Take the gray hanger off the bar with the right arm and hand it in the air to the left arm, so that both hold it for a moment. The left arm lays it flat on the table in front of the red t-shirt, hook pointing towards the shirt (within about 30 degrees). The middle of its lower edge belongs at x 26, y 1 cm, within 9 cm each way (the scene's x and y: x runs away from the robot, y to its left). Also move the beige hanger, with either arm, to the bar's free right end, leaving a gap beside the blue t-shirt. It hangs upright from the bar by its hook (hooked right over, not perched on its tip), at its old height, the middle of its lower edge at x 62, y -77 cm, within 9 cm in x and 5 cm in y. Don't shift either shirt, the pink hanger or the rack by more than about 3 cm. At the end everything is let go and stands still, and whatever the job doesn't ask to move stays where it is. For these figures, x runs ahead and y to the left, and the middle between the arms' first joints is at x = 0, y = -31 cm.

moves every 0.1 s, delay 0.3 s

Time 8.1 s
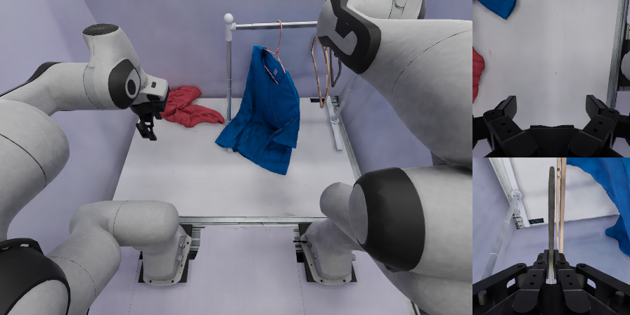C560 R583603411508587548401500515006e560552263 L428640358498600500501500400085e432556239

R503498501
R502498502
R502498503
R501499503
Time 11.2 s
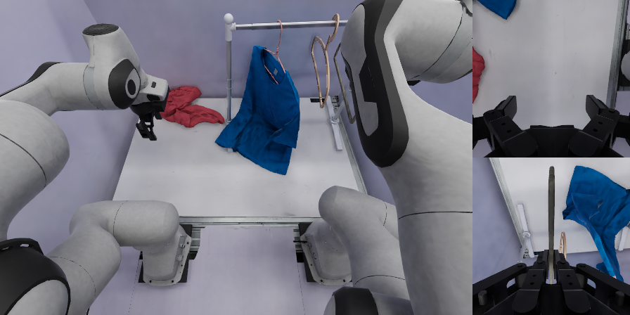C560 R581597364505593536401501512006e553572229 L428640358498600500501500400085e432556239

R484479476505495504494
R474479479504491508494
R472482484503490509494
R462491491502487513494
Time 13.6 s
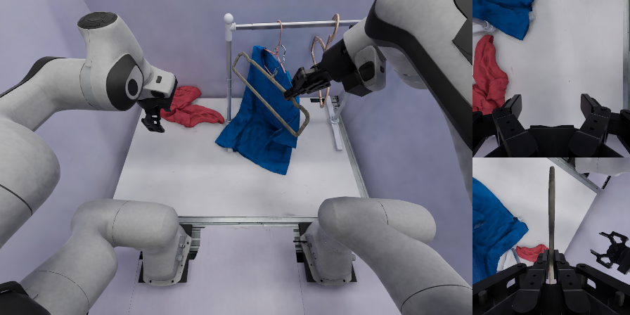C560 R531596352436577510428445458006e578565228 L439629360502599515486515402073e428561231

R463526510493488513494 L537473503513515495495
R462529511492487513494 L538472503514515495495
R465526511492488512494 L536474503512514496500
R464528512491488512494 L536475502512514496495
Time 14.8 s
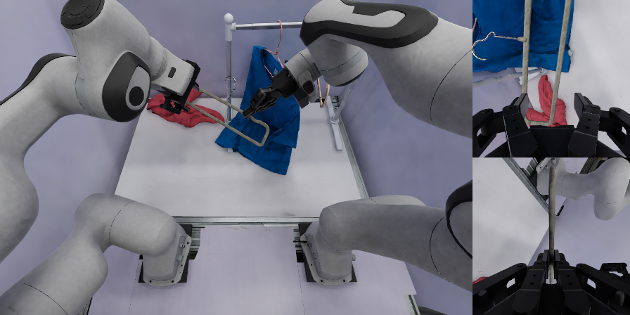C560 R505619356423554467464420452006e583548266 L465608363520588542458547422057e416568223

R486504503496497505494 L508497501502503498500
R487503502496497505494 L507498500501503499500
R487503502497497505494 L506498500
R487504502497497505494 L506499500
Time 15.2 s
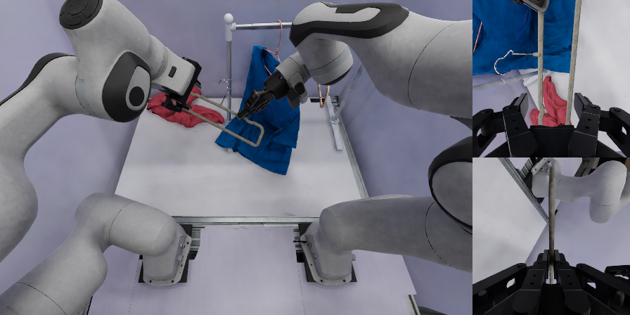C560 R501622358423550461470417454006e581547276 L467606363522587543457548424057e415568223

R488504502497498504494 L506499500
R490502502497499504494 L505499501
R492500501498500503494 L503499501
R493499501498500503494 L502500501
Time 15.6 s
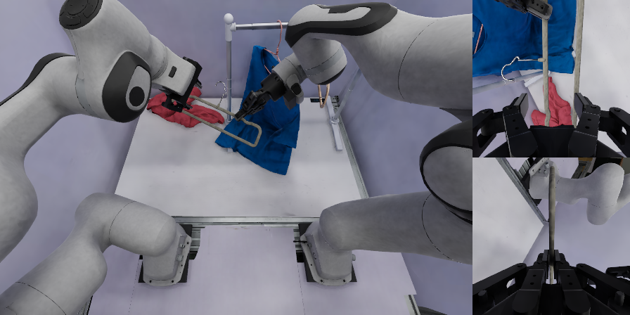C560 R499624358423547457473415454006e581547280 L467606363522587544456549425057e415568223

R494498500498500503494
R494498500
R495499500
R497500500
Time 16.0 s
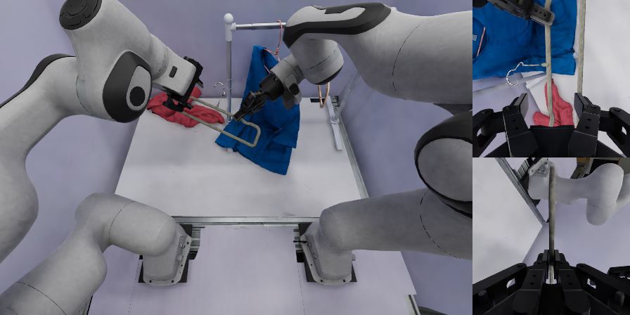C560 R498625358423546456475414455006e580547282 L468606363523587544455550426057e415568223

hold
hold
hold
hold
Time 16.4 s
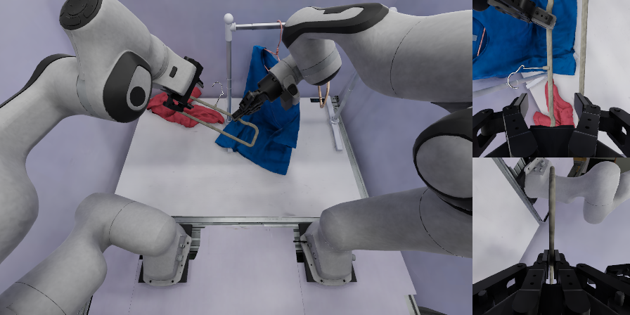C560 R496624358422544455476413456006e580547283 L469606363523587544455550426057e415568223

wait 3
L502505503500499499495
L504511506500499499495
L508523511500498499488
L510531513499498500491
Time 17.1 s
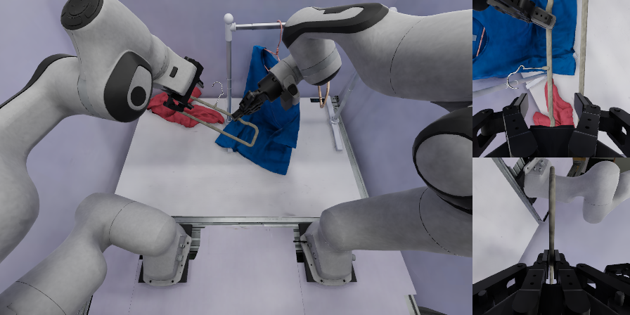C560 R496624358422543455477413457006e580547284 L469606364523587544455550426056e416568224

L510534513499498500494
L509531512499498500495
L507526510
L505521507
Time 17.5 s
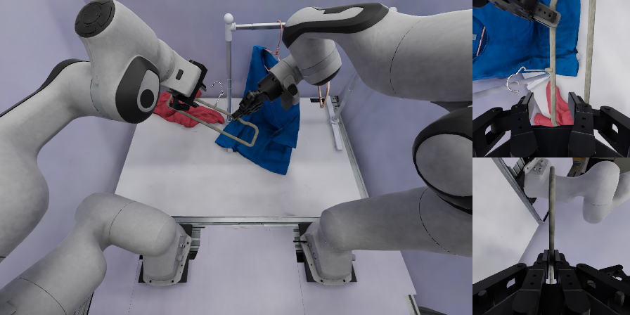C560 R496624358422543455477413457006e580547284 L471610367524587544456550426043e417566226

L504517505
L504513502
L504512501
L504511501
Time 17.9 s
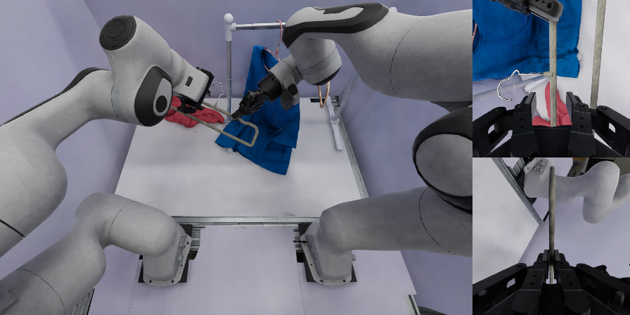C560 R496624358422543455477413457006e580547284 L473617370523587544456549425038e418562231

L503512501
L503512502
L503511501
L502508499
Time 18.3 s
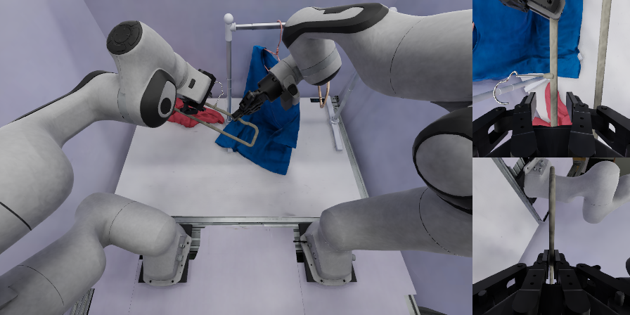C560 R496624358422543455477413457006e580547284 L473620372523587544456549425038e419560233

L502506498
L502504497
L501504497
L501504497
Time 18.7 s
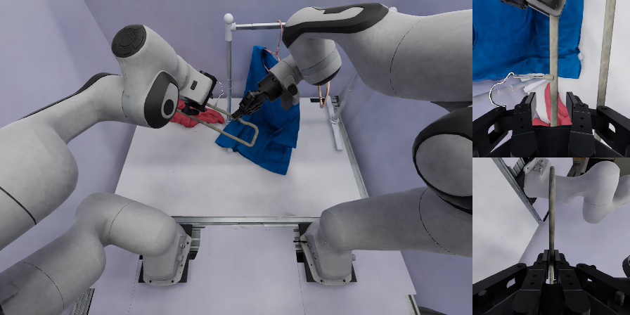C560 R496624358422543455477413457006e580547284 L474622373523587544456549425038e419559234

L501503497
L500502497500499499462
L500501498500499499462
L500499499500499500465
L499499499500499500475
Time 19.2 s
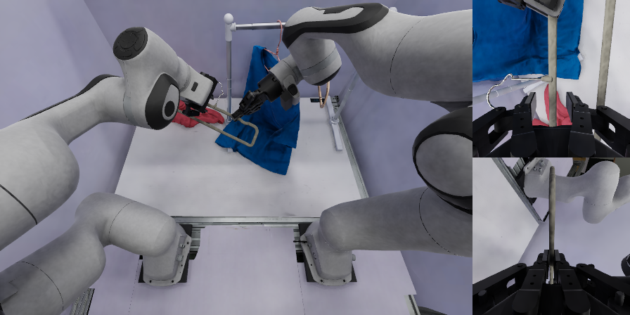C560 R496624358422543455477413457006e580547284 L474623373523587544456549425036e419559235

L499498499500500500484
L499498499500500500490
L499498499500500500490
L499499499500500500490
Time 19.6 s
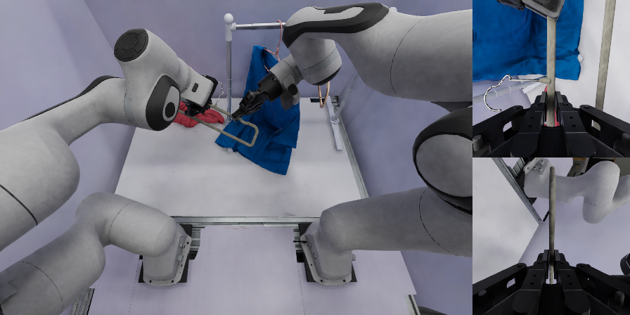C560 R496624358422543455477413456006e580547283 L474623372523587544457549424010e419559234

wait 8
R501501500500500499530
R501501500500500499530
R501501500500500499527
R500500501500500499517
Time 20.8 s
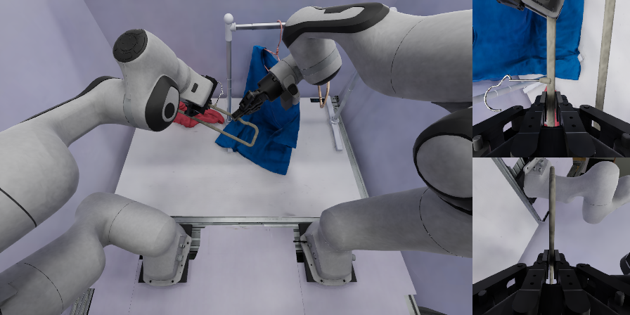C560 R496624358422543455477413456008e580547283 L474623372523587544457550425010e419560234

R500499501501500499508
hold
hold
hold
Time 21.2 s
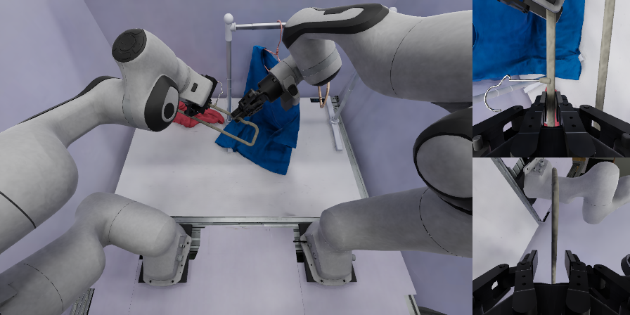C560 R496624358422543455477413457036e580547283 L474623372523586544457550425010e419560234

R500499502
R500499502
R499499502
hold
R505497504
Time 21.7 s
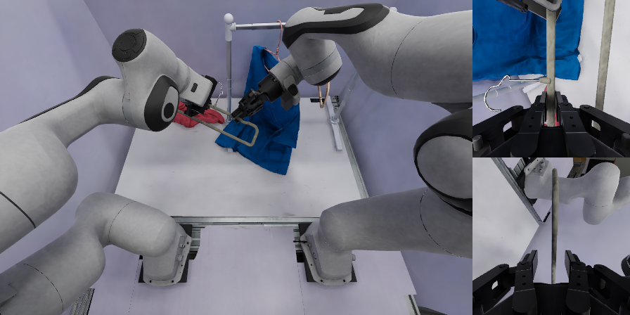C560 R497624358422544455476413456036e580547283 L474623372523587544457550424010e419560234

R511494507
R523487513500502500514
R533480517500503499514
R536478516499502499510
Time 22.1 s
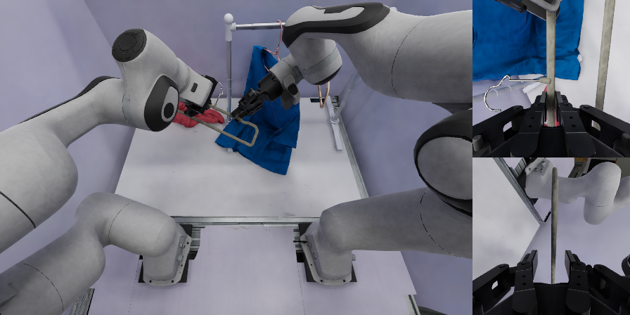C560 R497624358423545455476414455036e580547283 L474623372523587544457550424010e419560234

R538474514501506496508 L497504501498498501490
R539472511503509493507 L494508500497497501490
R531476506503509493500 L493509500497496501490
R531475504504511491506 L485519499493491502490
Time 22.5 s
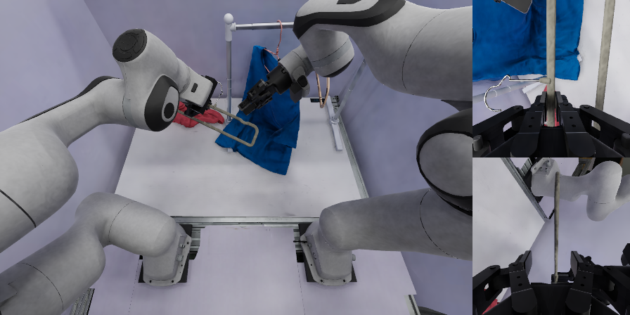C560 R505620364422548459472416454052e581547281 L474623372523587544457549424010e419560234

R533475505505514489506 L477528497490487503490
R527482504505512490500 L477526498491488503490
R528482504505512490506 L474531497490486504490
R529483504505513490506 L473534496488485505490
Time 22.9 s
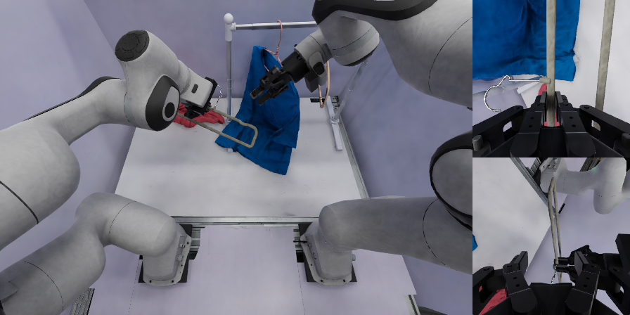C560 R514613368423556469460420454062e583547274 L473627371522589540460545421010e420559235

R527487504504512491500 L475532496489485505490
R529486505505513490506 L474534496488485505490
R531486506506514489506 L472537496487484505490
R527488505505512490500 L475533496488485505490
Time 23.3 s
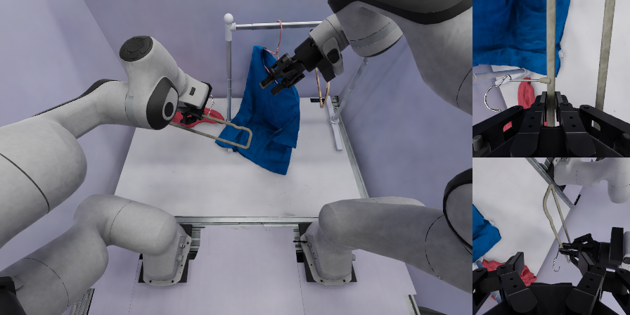C560 R522606371427566482446429455070e583548264 L466636370516594531468535412010e423557238

R526489505505512490500 L473535496488485505490
R526490505505512490500 L473537496489485506490
R527490507505512490500 L471539496488485506490
R527491508505512490507 L470541495489487505490
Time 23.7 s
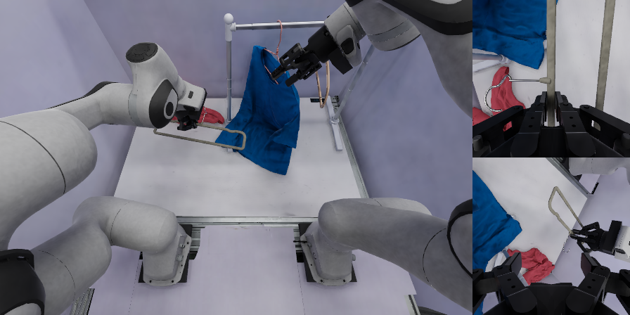C560 R531601374433574496433438459076e583550257 L458645368510597521480522405010e427554243

R527491508505512490507 L469542495490488505490
R527492509504512490500 L469543495492489504490
R521495506503509493500 L476533497495491503490
R521496507503509493500 L476533499497493503490
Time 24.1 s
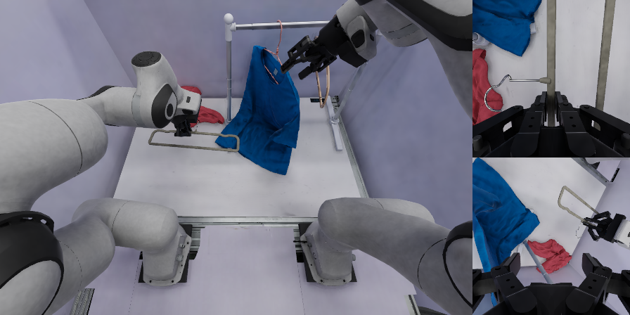C560 R538597376442581508423448464081e581552251 L451656366504599510491510401010e430551250

R522497509503510492500 L474534499498494503490
R525497510504511491500 L470538499498494503490
R520498508503509493500 L475532499499495502490
R521498507503509493500 L474534499500496501490
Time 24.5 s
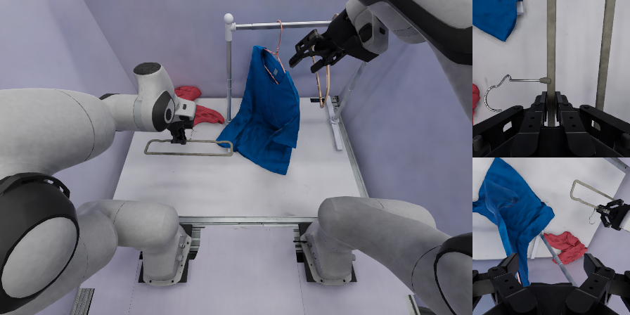C560 R545594379450585518415457469083e578553248 L444667364502600502498502400010e432549258

R522499508503510492500 L473536499501497501490
R526499510504511491500 L470539498
R520501508503509493500 L474533498
R521501508503509493500 L474534498
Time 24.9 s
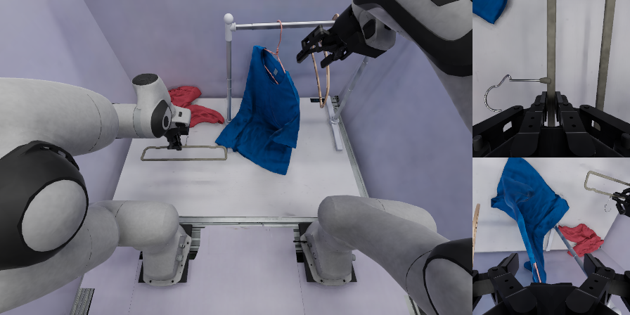C560 R551592382460588527409465476083e576554246 L437676363501600499502499400010e433548265

R523502508503510492500 L472535499
R527503509504511491500 L469539498
R522504507503509493500 L474533498
R525504508503510492500 L476536498
